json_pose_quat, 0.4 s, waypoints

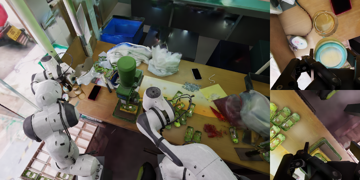R 242 -123 351, 0 0 -100, -51 86 0, 88. L 568 502 242, 0 0 -100, -65 -76 0, 70. Camera -91 -37 1263, 52 -1 -86, -3 -100 -1
{"right": {"position": [0.242, -0.123, 0.351], "rotation": [0.001, 0.262, -0.965, -0.002], "gripper": 0.088}, "left": {"position": [0.568, 0.502, 0.242], "rotation": [0.001, -0.939, 0.344, 0.001], "gripper": 0.070}}

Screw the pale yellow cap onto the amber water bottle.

{"right": {"position": [0.241, -0.124, 0.351], "rotation": [0.001, 0.263, -0.965, -0.001]}, "left": {"position": [0.598, 0.480, 0.236], "rotation": [-0.001, -0.939, 0.343, 0.001], "gripper": 0.029}}
